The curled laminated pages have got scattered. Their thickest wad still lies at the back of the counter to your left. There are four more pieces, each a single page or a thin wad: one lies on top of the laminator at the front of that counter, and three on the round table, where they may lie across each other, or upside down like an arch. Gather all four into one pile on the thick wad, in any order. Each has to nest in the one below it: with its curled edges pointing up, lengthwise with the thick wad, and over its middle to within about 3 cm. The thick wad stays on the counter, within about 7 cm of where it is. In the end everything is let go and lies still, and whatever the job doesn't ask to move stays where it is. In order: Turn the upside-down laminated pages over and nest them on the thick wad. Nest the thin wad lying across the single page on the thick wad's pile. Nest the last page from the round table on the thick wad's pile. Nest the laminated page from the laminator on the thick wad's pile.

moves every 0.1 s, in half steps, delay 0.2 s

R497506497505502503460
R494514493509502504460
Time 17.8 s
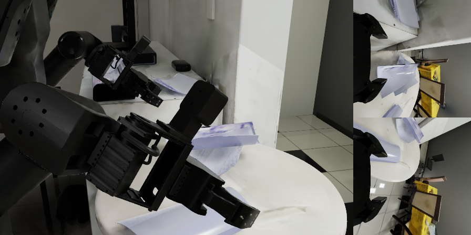C520 R524580365572557538547500412108e409574350 L491581499581558506508499400107e375574491

R486528483520504509460
R480538476529506513460e480496510
R475544469533510515464e477494507
R468546463533512515477
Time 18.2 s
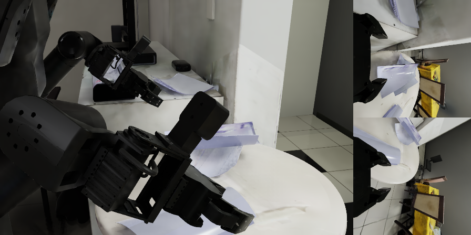C520 R522583364570556544546512412060e407574352 L491581499581558506508499400107e375574491

R461546469534510516491
R460542473534510516500e473490496
R454540476534510518500
R449540477531510519500
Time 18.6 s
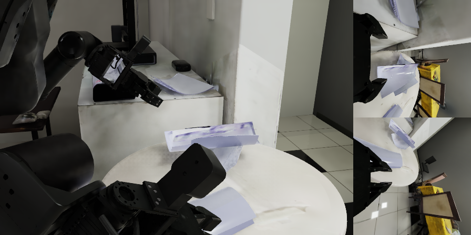C520 R515592360567551554538539416031e403573354 L491581499581558506508499400107e375574491

R448534485534510518500
R443532489534510518500
R441530495534508518500
R438526500534508518500
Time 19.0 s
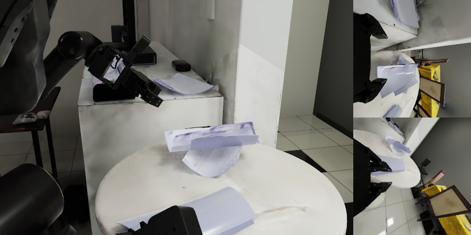C520 R506598357565543563528563428031e396570352 L491581499581558506508499400107e375574491

R439522507534510518500e453466483
R439522509534510518500
R440520516534508518500
R443516524535508519500
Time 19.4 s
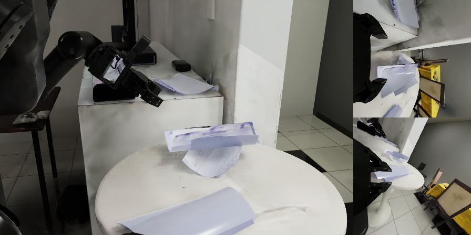C520 R494602359564534569515582445031e388564350 L491581499581558506508499400107e375574491

R444516531535508519500
R450514532532506517500e467468489
R468510522519504511500
R477510520516504509500
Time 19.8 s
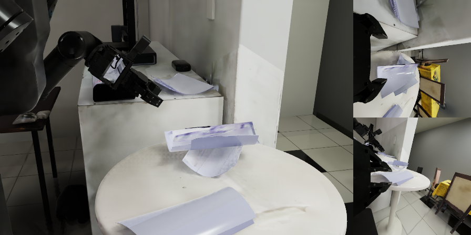C520 R483604364565523573503595468031e381558349 L491581499581558506508499400107e375574491

R484506526520504509500e487484490
R482508525517504510500e488482483
R483508518514502509500
R489506510506500505500
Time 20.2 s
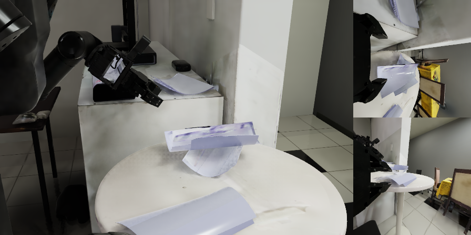C520 R479605369566517573496598482031e378555347 L491581499581558506508499400107e375574491

R496504509505500503500e496484476
R497502512507502503500e495480469
R489508515508500506500
R491506514508500506500
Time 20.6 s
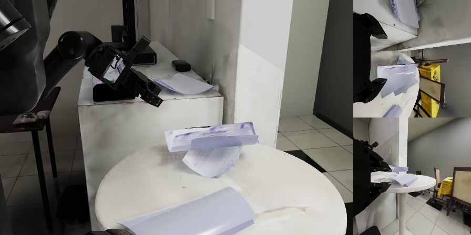C520 R478605371566514573493599488031e377553345 L491581499581558506508499400107e375574491

R495502511507502503500
R498502510505502503500e500480467
R498500508e500474456
R490506508502498505500
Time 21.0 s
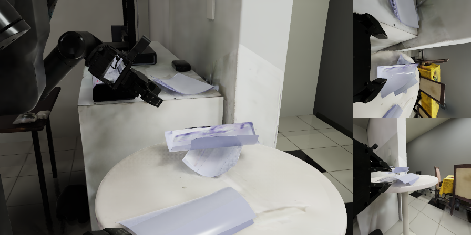C520 R476606374566513574490599492031e376552343 L491581499581558506508499400107e375574491

R496504505
Re503496488
Re503496488
R497502501
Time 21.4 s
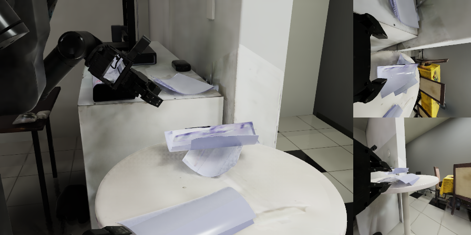C520 R477606375567511573489599495031e376548338 L491581499581558506508499400107e375574491

hold
hold
R506500505501500498500
R515500511
R528500524503500497500e522506477
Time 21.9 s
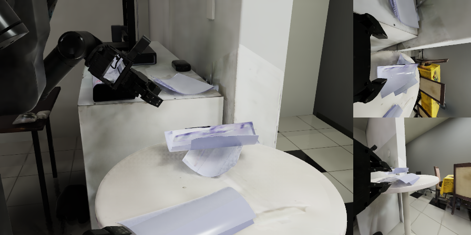C520 R476606375567512573488599495031e377548337 L491581499581558506508499400107e375574491

R537500535e529510471
R531502538
R530498536
R524488524501498498469
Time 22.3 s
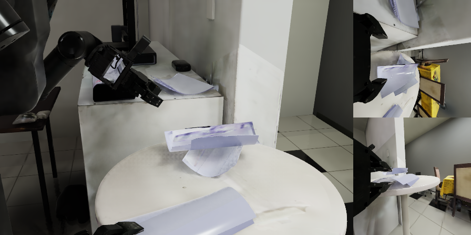C520 R482607380567510573489599496031e380549334 L491581499581558506508499400107e375574491

R516478514501500498469e510490474
R510472507501500498481e504480467
R498474508
R500466504
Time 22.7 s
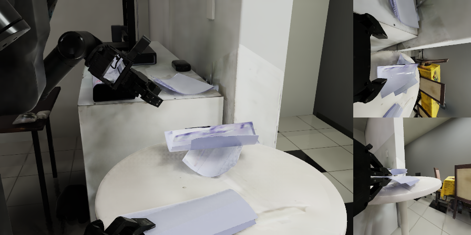C520 R486604384567509573490599496004e382550333 L491581499581558506508499400107e375574491

R504460500
R506436501e493466472
R508416502e491456467
R506420501
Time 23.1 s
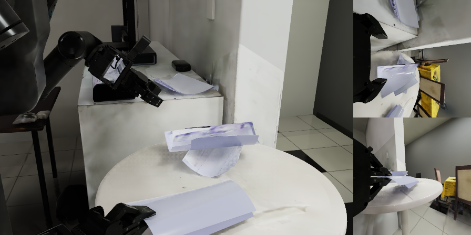C520 R487597384567510574489599497003e380547330 L491581499581558506508499400107e375574491

R505432498
R504460500
R502482501
R501492498
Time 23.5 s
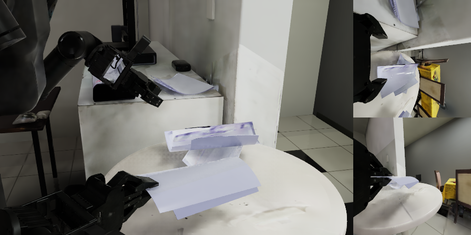C520 R488582385567510574489599497003e378540326 L491581499581558506508499400107e375574491

R501496498e505492489
hold
R501496503
R501496503
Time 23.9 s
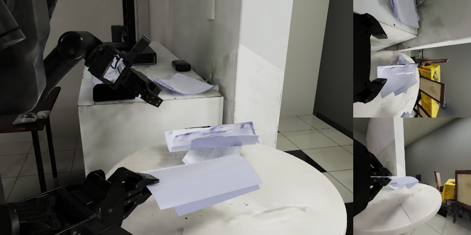C520 R488581384567510574490599496003e378539325 L491581499581558506508499400107e375574491

R501496503
hold
hold
hold
